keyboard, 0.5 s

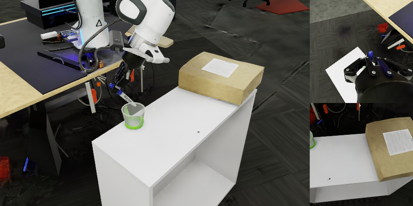R -143 552 899, -53 84 -11, -14 4 99, 18. Camera 726, 0 56 83, 100 0 0

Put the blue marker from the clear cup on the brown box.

> f2 x18
